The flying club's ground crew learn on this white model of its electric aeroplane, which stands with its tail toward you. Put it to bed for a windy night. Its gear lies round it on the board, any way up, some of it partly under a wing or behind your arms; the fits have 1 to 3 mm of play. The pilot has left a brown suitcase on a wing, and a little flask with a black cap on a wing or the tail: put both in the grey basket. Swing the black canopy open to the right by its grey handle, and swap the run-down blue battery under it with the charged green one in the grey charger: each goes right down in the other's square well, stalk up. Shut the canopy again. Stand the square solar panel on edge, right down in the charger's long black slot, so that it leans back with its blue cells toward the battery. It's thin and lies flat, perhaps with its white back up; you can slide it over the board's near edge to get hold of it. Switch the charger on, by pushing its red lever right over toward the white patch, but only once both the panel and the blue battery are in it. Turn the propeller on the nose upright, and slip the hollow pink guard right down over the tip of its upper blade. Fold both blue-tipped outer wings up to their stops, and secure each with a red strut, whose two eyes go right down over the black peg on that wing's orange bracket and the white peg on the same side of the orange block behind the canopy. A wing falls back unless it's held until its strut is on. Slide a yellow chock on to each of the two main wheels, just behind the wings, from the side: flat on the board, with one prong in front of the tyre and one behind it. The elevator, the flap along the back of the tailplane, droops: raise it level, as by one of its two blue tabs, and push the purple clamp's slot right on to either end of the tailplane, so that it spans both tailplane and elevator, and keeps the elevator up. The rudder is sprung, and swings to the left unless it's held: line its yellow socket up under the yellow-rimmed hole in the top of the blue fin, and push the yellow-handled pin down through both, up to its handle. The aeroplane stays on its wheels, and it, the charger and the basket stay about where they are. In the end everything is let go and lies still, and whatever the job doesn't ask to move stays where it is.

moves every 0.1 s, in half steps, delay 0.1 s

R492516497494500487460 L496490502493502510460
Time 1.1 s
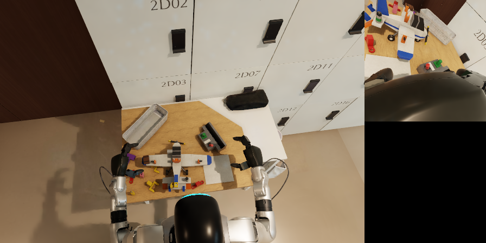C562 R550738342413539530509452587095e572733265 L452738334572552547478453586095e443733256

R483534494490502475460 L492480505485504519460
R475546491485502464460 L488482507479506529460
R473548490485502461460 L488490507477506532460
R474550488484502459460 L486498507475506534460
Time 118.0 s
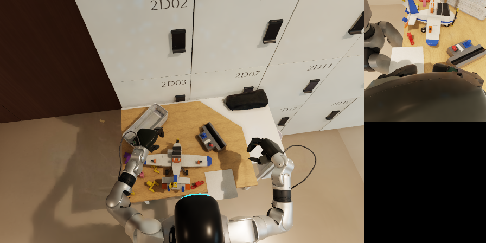C562 R565729335422563495493500600023e582718273 L471745355539589523535463586036e440716286

L471506471512534522500
L471504471512534522500
L471500471512534522500
L470498473514534523500
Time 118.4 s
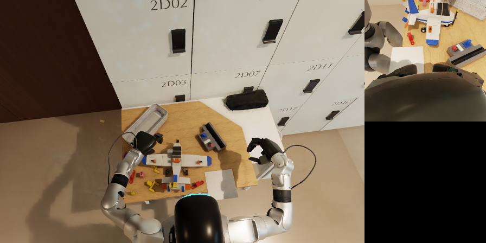C562 R565729335422563495493500600023e582718273 L467747350530593521559465573036e437713284

L470500473514534523500
L470500473512534522500
L468500472512534522500
L468500472512532522500
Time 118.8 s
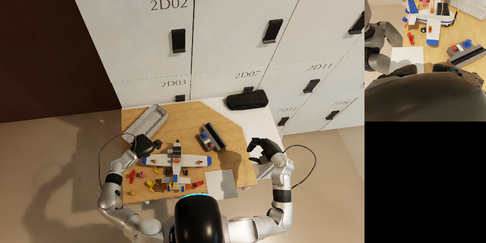C562 R565729335422563495493500600023e582718273 L464748344521595522579471554036e436710284

L468502472512532522500
L470500473513532520500
L468500472513532520500
L468500472512532522500
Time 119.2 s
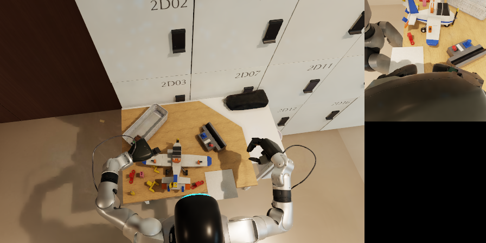C562 R565729335422563495493500600023e582718273 L460749339513596525593480532036e435706284

L478500483508520513500
L483498486507518512500
L483498486508516510500
L481496485510518511500
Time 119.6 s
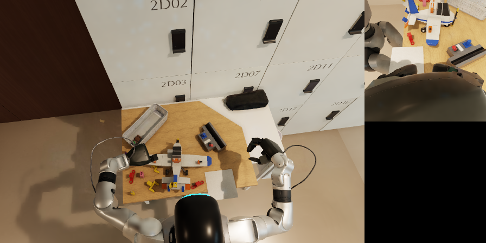C562 R565729335422563495493500600023e582718273 L456750335507596527598489515036e434704283

L487496491507510507500
L486494496508510505500
L486492496508510505500
L483494494509512508500
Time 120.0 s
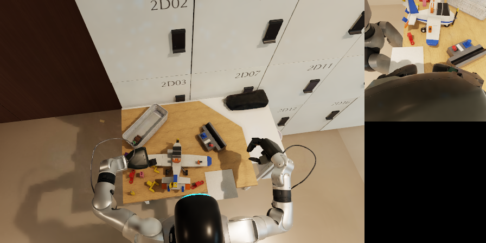C562 R565729335422563495493500600023e582718273 L455750332504595530600495504036e433703282

L484494492509512508500
L487494494507508504500
L491494499
L495492504
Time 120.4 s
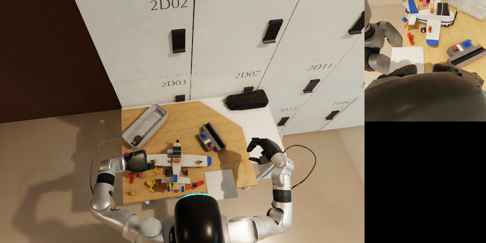C562 R565729335422563495493500600023e582718273 L453750330501595532600500496036e433702281

L494492506504496498500
L496492507504494498500
L494492506504494498500
L498492506503496495500
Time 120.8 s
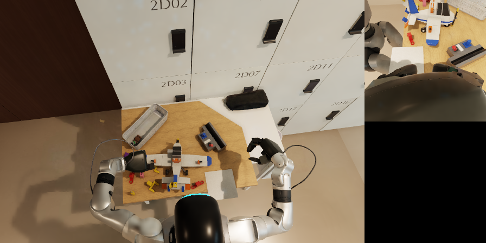C562 R565729335422563495493500600023e582718273 L452750331500595533600501496035e432702281

L498496503
hold
hold
hold
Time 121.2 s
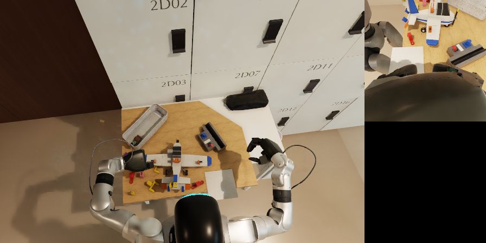C562 R565729335422563495493500600023e582718273 L452749331502594534600499497035e432702281

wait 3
L496516483
L492532468
L490542460
L493536467
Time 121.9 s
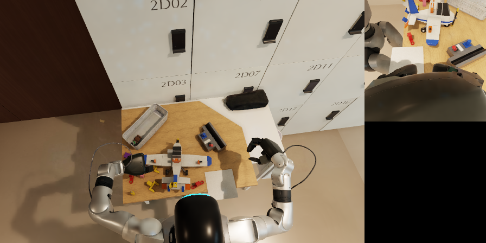C562 R565729335422563495493500600023e582718273 L451754327502595532600499498035e431703279

L495530475
L495528490
L497528498
L496528499
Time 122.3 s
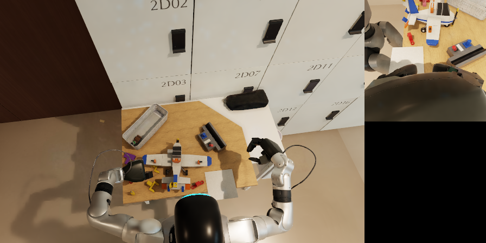C562 R565729335422563495493500600023e582718273 L451759323503594534600498497035e430705276

L494524498
L496522499
L496520499
L496520499
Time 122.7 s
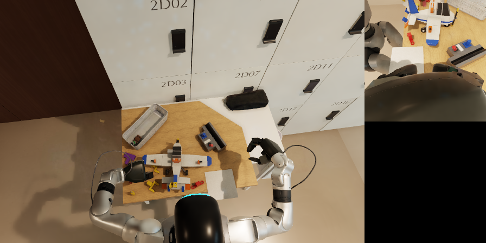C562 R565729335422563495493500600023e582718273 L451763324503594534600498497035e431707277

L496520499
L496518499
L497512498
L496508495
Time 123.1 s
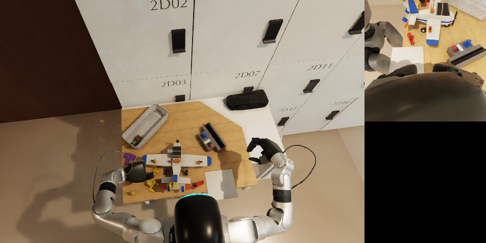C562 R565729335422563495493500600023e582718273 L451765325503594534600498497035e432709278

L498504496
L498504496
L498504496498500503466
L498504496498500503466
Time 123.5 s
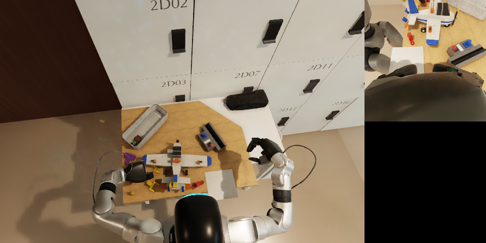C562 R565729335422563495493500600023e582718273 L450766324503594534600498497030e432709278

L498502496498500503477
L499500497499500502494
L499500497500500500494
L500500500500500500494
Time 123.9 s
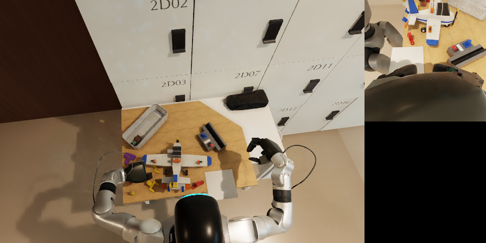C562 R565729335422563495493500600023e582719273 L450766324502594534600499497010e432709278

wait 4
R476494501503494509507
R452488500506490520507
R426480500509484530506
R418478502510480535505
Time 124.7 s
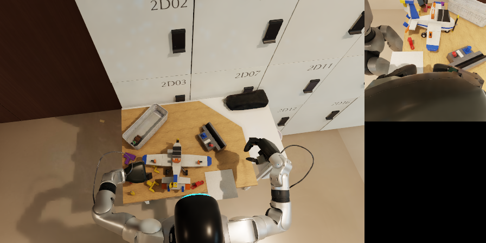C562 R561728335418557493490498600025e581720273 L450766324502594534600499497010e432709278

R438484500508484524505
R438484500507484526505
R429482499508482529505
R438484500507484526505
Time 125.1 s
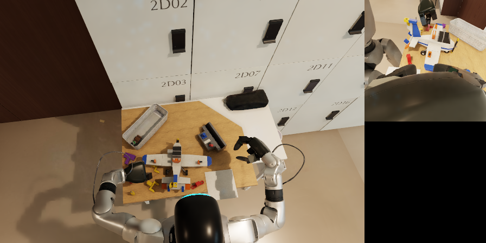C562 R550725336411544488483491598025e578724275 L450766324502594534600499497010e432709278

R436484499508484524505
R428482501510482528505
R436484499508484524505
R435484498508484524500
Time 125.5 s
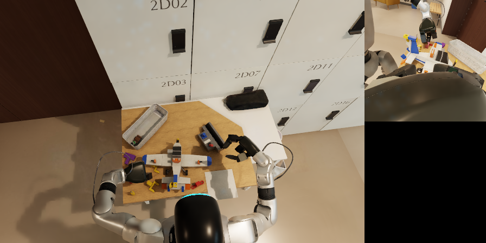C562 R539723336406529482477483596025e573728278 L450766324502594534600499497010e432709278

R426480497509482527500
R436484496508482524500
R434482495508482524500
R426482497510480528500
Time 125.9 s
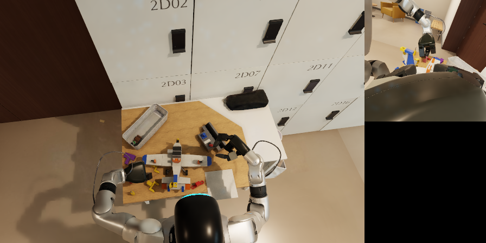C562 R529720336404517476473475593026e568732280 L450766324502594534600499497010e432709278

R435484498507482526500
R433484497508482524500
R426482497510480528500
R434484495508482524500
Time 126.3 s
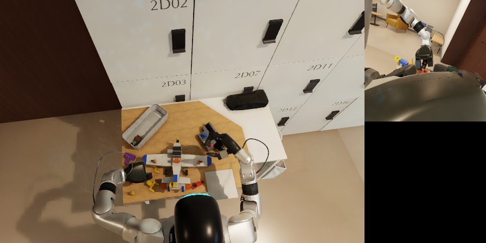C562 R519718336405503469470467589026e562734283 L450766324502594534600499497010e432709278

R432484494510482525500
R425480494510480528500
R433482492508482524500
R445486493507484519500
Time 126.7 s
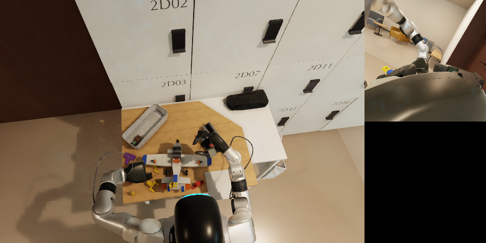C562 R509715337408490461469458585026e554736286 L450766324502594534600499497010e432709278

R448486492507484519500
R455486492507486514500
R472490491505490508500
R484492492503494502500
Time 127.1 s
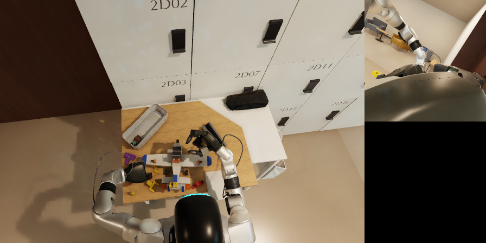C562 R503715337411483457469453583026e549736287 L450766324502594534600499497010e432709278

R485490490503494502500
R485490490503494502500
R483490489503492502500
R488490492503494502500 L500480500
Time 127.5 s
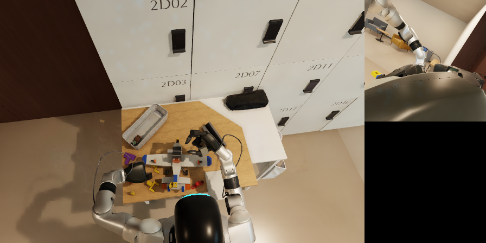C562 R502714337412483456468453582026e549736288 L450766324502594534600499497010e432709278

R492494495 L500458500
R495496497 L506442502501498496494
R498498499 L515436507501496491494
L527430510500494486494
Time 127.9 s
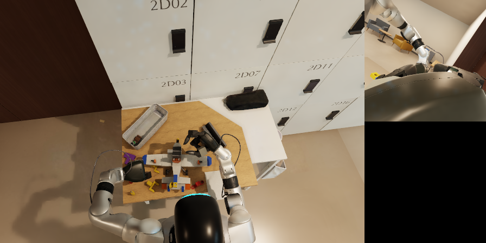C562 R501713336413483454467452581026e548736288 L450760324502595532600499498010e431705276

L533422512499494483494
L536422511500494481494
L537422510500494481494
L537420510500492481494
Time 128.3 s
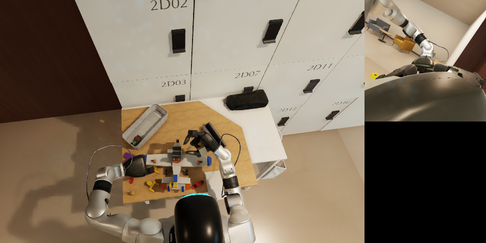C562 R501713336413483454467451581026e548736288 L455748325509595531600490501010e430701275

L537416512501492479494
L527436510501494484494
L530436510501494484494
L530430510499492483494
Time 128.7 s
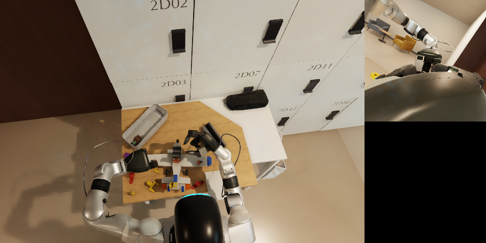C562 R501713336413483454467451581026e548736288 L461737327517594530598481505010e429698275

L536416511501492479494
L528436509501494484494
L528436509501494484494
L530428510499492483494
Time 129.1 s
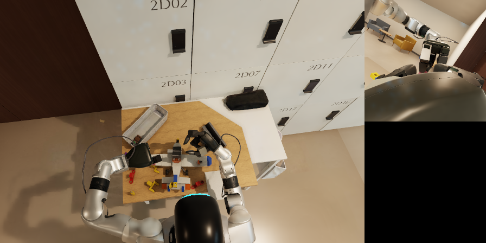C562 R501713336413483454467451581026e548736288 L466727328524592530596473509010e429695275

L536414511501492479494
L525436509501494484494
L528438509498492477494
L534432510494490470494
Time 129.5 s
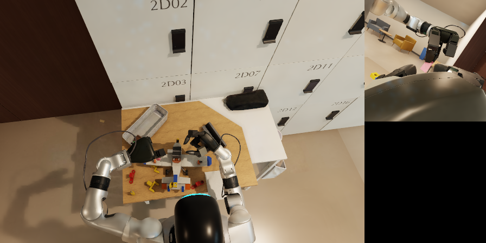C562 R501713336413483454467451581026e548736288 L471716329531590530593464513010e430693276

L534436510495490471494
L534446510490490467494
L534456510486490462494
L537460510483490456494
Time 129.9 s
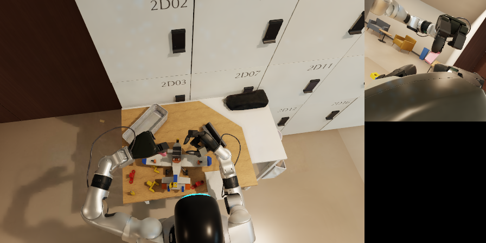C562 R501713336413483454467451581026e548736288 L477707331544586527584450520010e430693276

L533466507482490455494
L532476506481490456494
L531480508481490456494
L529484507479490455494
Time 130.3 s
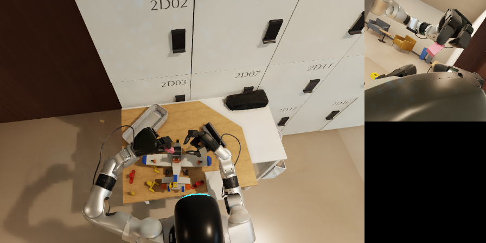C562 R501713336413483454467451581026e548736288 L483703332563575520568434532010e430695278

L526488507478492457494
L526490505480492458494
L526492505480492458494
L526492505480490458494
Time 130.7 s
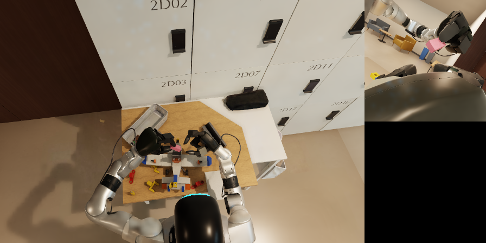C562 R501713336413483454467451581026e548736288 L488702333579559514548424544010e431698279

L524492506480490458494
L523494505480492458494
L521496504481494456494
L517500504482494457494
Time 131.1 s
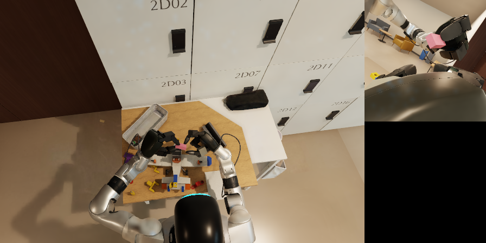C562 R501713336413483454467451581026e548736288 L493702333591539512526422557010e432703280

L513504502482494457494
L507508500482496457494
L503510499485498457494
L497514498486500455494
